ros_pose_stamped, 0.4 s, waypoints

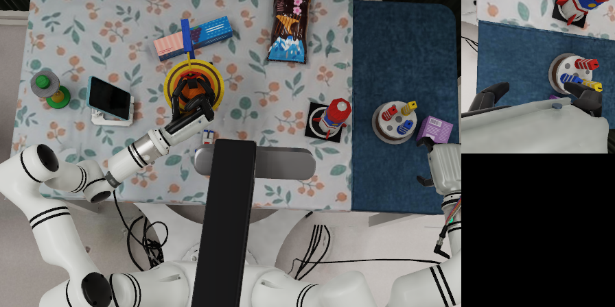R 328 -439 184, 23 30 -93, 96 8 26, 66, tips -3 59 131, -2 143 138, -12 91 82, -30 90 78, -49 95 76. L 462 87 277, 99 11 3, 11 -99 -3, 19, tips 15 77 132, 18 120 139, 22 87 83, 39 88 76, 57 95 71. Camera 70 -19 1449, 20 1 -98, 5 -100 0
right_pose: {position: {x: 0.3277, y: -0.4395, z: 0.1843}, orientation: {x: -0.652, y: -0.734, z: -0.189, w: 0.014}}
right_gripper: {position: 0.0661}
right_thumb: {thumb_x: -0.0028, thumb_y: 0.0592, thumb_z: 0.1313}
right_index: {index_x: -0.0022, index_y: 0.1432, index_z: 0.1385}
right_middle: {middle_x: -0.0117, middle_y: 0.0908, middle_z: 0.0820}
right_ring: {ring_x: -0.0298, ring_y: 0.0902, ring_z: 0.0781}
right_little: {little_x: -0.0490, little_y: 0.0954, little_z: 0.0760}
left_pose: {position: {x: 0.4620, y: 0.0869, z: 0.2767}, orientation: {x: -0.695, y: -0.030, z: -0.716, w: 0.050}}
left_gripper: {position: 0.0188}
left_thumb: {thumb_x: 0.0153, thumb_y: 0.0766, thumb_z: 0.1318}
left_index: {index_x: 0.0180, index_y: 0.1197, index_z: 0.1387}
left_middle: {middle_x: 0.0216, middle_y: 0.0870, middle_z: 0.0833}
left_ring: {ring_x: 0.0386, ring_y: 0.0882, ring_z: 0.0762}
left_little: {little_x: 0.0566, little_y: 0.0945, little_z: 0.0711}

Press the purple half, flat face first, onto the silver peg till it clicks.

right_pose: {position: {x: 0.3278, y: -0.4396, z: 0.1845}, orientation: {x: -0.652, y: -0.734, z: -0.189, w: 0.014}}
right_gripper: {position: 0.0727}
right_thumb: {thumb_x: -0.0029, thumb_y: 0.0596, thumb_z: 0.1313}
left_pose: {position: {x: 0.4700, y: 0.0894, z: 0.2682}, orientation: {x: -0.696, y: -0.030, z: -0.715, w: 0.051}}
left_gripper: {position: 0.0000}
left_thumb: {thumb_x: 0.0153, thumb_y: 0.0763, thumb_z: 0.1319}
left_index: {index_x: 0.0180, index_y: 0.1197, index_z: 0.1386}
left_middle: {middle_x: 0.0215, middle_y: 0.0870, middle_z: 0.0832}
